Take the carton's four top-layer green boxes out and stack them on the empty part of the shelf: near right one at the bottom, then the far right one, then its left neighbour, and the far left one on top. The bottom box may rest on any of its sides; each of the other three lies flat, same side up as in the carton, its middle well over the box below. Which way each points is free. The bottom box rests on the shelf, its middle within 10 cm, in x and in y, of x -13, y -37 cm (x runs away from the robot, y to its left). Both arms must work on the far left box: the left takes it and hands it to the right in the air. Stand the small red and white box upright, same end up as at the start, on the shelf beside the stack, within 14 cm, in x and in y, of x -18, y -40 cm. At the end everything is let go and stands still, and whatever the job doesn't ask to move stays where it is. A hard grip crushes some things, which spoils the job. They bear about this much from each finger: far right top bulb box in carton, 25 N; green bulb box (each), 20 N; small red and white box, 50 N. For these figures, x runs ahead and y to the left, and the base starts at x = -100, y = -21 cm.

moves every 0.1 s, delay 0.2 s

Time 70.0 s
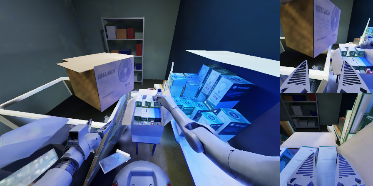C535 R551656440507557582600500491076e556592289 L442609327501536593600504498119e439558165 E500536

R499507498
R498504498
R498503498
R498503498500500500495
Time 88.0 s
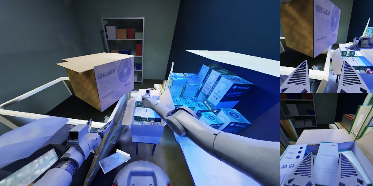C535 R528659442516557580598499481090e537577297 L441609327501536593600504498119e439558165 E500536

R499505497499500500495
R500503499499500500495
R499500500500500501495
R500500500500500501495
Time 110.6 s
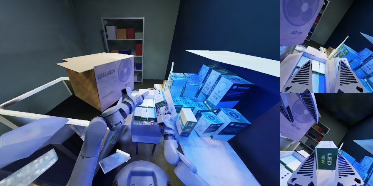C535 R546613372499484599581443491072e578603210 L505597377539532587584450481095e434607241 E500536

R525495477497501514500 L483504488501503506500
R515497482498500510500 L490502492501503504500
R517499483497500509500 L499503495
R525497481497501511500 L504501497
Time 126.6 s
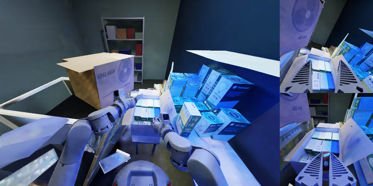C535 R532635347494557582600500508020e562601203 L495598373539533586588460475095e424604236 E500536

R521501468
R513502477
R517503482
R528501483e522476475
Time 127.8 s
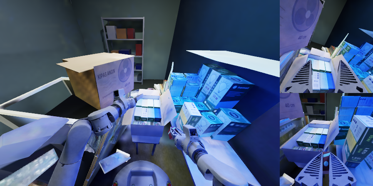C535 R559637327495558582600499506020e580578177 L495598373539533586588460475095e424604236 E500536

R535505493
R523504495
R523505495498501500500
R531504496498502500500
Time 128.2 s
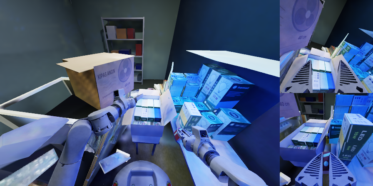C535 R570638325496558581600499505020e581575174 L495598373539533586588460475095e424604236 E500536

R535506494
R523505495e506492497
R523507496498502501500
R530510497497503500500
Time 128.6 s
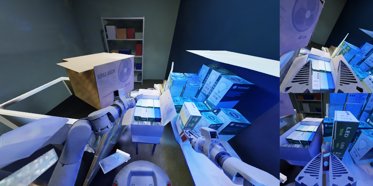C535 R582639324497560580600499504020e582573173 L495598373539533586588460475095e424604236 E500536

R534514496497504500500
R522509498499503500500
R517516500497505500500
R517522502495506500500
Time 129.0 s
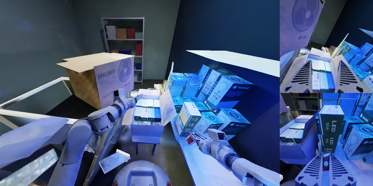C535 R593643322500563578600500500020e584574175 L495598373539533586588460475095e424604236 E500536

R515522503495506500500
R510515504497504500500
R505513503498503500500
R502514502
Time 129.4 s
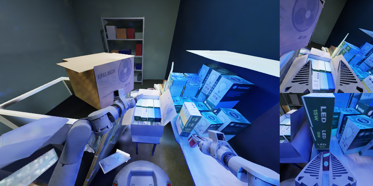C535 R599651321506568573600500492020e584579178 L495598373539533586588460475095e424604236 E500536

R502512502
R504508503500501500500
R502506503
R501506502
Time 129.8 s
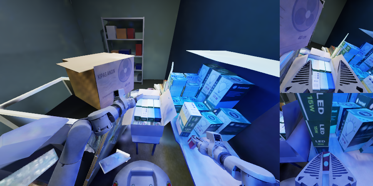C535 R600657321507569572600500490020e583581180 L495598373539533586588460475095e424604236 E500536

R502505502
R502504502
R501504503
R501504502
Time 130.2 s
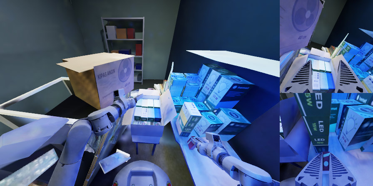C535 R600659321507570571599500490020e583582181 L495598373539533586588460475095e424604236 E500536

R501502502
R501500502
R501500501
hold
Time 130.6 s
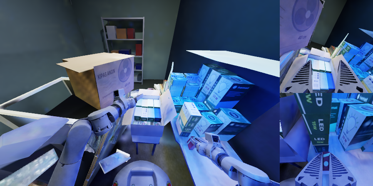C535 R600661322507569572599500490020e583582181 L495598373539533586588460475095e424604236 E500536

R501500501
R501500501
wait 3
R501500501500500500536
R501500500500500500536
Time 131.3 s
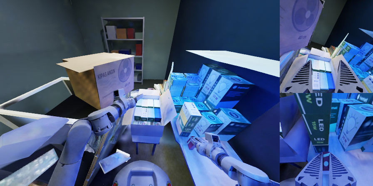C535 R600661322507569572599500490020e583582181 L495598373539533586588460475095e424604236 E500536

R500491498500500500520
R500483496
R497471488503498500500
R496462482506496500500
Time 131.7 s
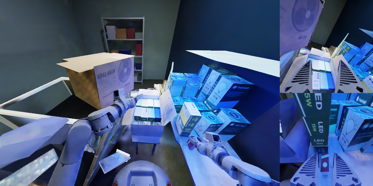C535 R600658322508569572599500490054e583581180 L495598373539533586588460475095e424604236 E500536

R497469480506496499500
R498478481505496499500
R500489488503498500500
R501498494
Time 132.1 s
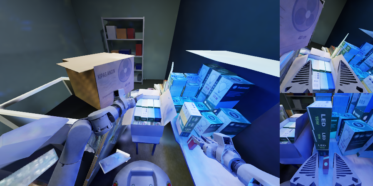C535 R599645317504562578600499495054e581570171 L495598373539533586588460475095e424604236 E500536

R501500498
hold
hold
hold
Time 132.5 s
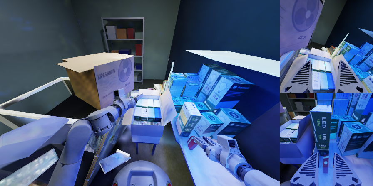C535 R599643315503561579600500496054e580566168 L495598373539533586588460475095e424604236 E500536

hold
hold
hold
hold
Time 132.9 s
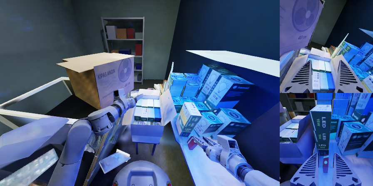C535 R599643315503561579600500496054e580565168 L495598373539533586588460475095e424604236 E500536

hold
hold
hold
hold
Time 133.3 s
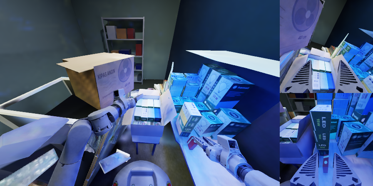C535 R599643315503561579600500496054e580565168 L495598373539533586588460475095e424604236 E500536

hold
hold
hold
hold
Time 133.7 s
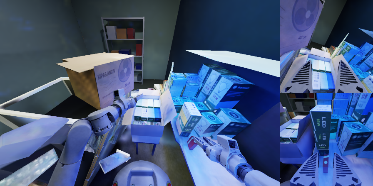C535 R599643315503561579600500496054e580565168 L495598373539533586588460475095e424604236 E500536

done
